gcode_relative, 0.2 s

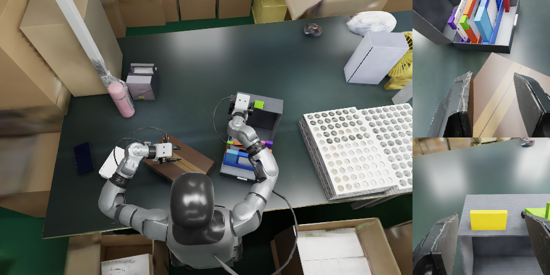R 482 -191 274, 90 -28 -33, -29 -96 -1, 60. L 278 78 238, 15 -82 -55, -95 2 -30, 36. Camera -131 -30 1120, 47 0 -88, -5 -100 -2

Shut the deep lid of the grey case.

T1 G91 G1 X2.9 Y-0.6 Z-3.6 A0.0 B0.0 C0.0 S59.8
